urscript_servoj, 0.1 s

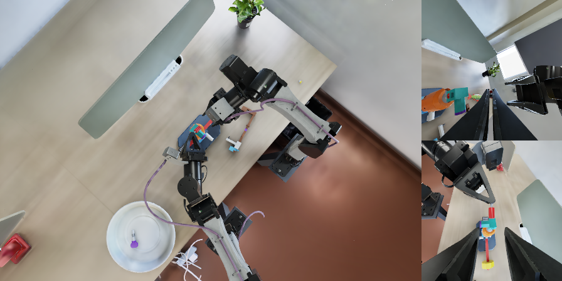R joints 4 97 111 -78 -52 -73, 343 -63 362, 21 80 -56, 97 -11 20, 40. L joints -19 69 53 6 28 -58, 351 20 347, 68 -72 -15, -24 -41 88, 4. Camera 240 50 1176, 7 -7 -100, -75 -66 0
servoj([0.0663, 1.6991, 1.9346, -1.3665, -0.9018, -1.2745]) # right
rq_move(141) # right
servoj([-0.3296, 1.1960, 0.9326, 0.0963, 0.4841, -1.0209]) # left
rq_move(243) # left

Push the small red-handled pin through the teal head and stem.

servoj([0.1014, 1.6799, 1.8709, -1.2706, -0.8870, -1.2363]) # right
rq_move(255) # left
